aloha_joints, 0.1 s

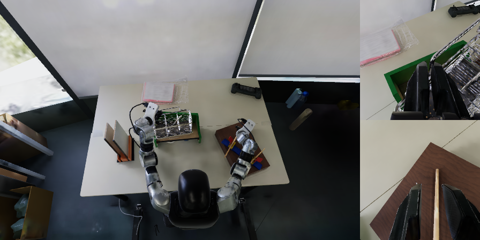R joints -53 -37 -26 29 63 69 -43, 411 -312 119, 67 -22 -71, -54 -80 -26, 21. L joints -89 34 0 29 22 76 -74, 435 141 307, 73 -49 -47, -54 -84 3, 4. Camera -99 42 1175, 49 0 -87, -3 -100 -2
[-1.562, 0.597, 0.004, 0.513, 0.377, 1.330, -1.286, 0.05, -0.923, -0.638, -0.460, 0.512, 1.091, 1.199, -0.758, 0.26]

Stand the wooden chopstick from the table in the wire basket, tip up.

[-1.540, 0.581, 0.013, 0.463, 0.362, 1.296, -1.293, 0.00, -0.958, -0.670, -0.472, 0.597, 1.099, 1.210, -0.711, 0.27]
